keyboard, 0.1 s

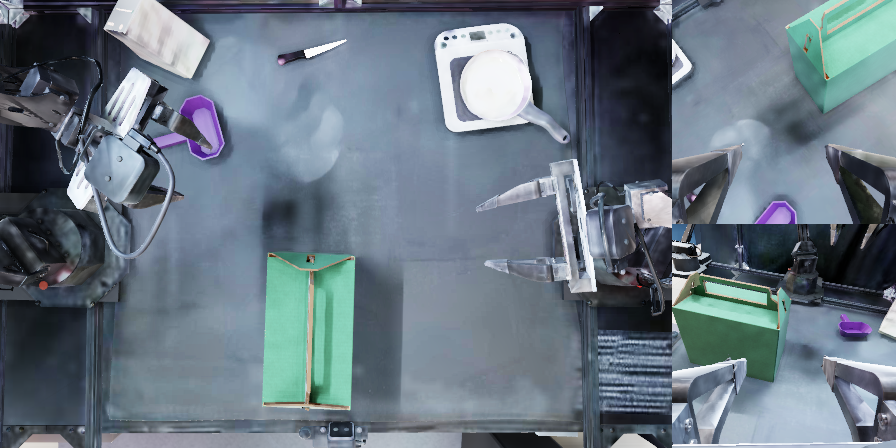R 186 593 12, -93 35 -13, -17 -11 98, 61. L -177 569 90, 58 79 -21, -52 16 -84, 61. Camera 852, -1 100 4, 100 1 0

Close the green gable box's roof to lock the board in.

R> d7 r2 w13 i1 e1 l2 L> a6 w4 k1 q2 l1
